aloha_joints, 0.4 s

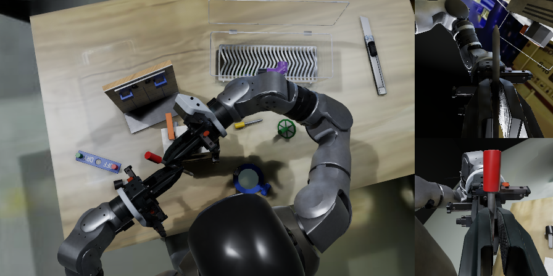R joints -54 -45 24 -14 90 53 38, 202 41 226, -22 97 -6, 84 16 -51, 5. L joints -13 48 19 -39 86 -64 28, 184 37 195, 17 -98 -7, 84 18 -52, 6. Camera 100 19 931, 15 -8 -99, -46 -89 0
[-0.219, 0.837, 0.325, -0.674, 1.506, -1.115, 0.494, 0.07, -0.938, -0.793, 0.411, -0.245, 1.570, 0.933, 0.661, 0.06]

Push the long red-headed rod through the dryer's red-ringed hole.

[-0.216, 0.839, 0.332, -0.683, 1.506, -1.116, 0.493, 0.00, -0.938, -0.792, 0.411, -0.246, 1.570, 0.934, 0.665, 0.22]
